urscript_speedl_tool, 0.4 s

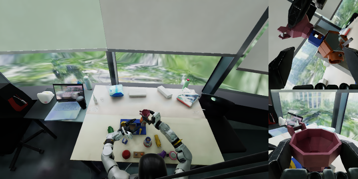R 88 758 493, -70 -1 71, 71 -1 70, 60. L 25 824 450, 86 -26 45, 41 87 -27, 69. Camera 1016, 0 71 70, 100 0 0

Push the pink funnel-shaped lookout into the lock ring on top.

speedl(in_tool([-0.019, 0.000, -0.001, 0.03, -0.04, 0.01]), a=5) # right
rq_move(196) # right
speedl(in_tool([0.000, 0.000, 0.000, 0.00, 0.00, 0.00]), a=5) # left
rq_move(38) # left
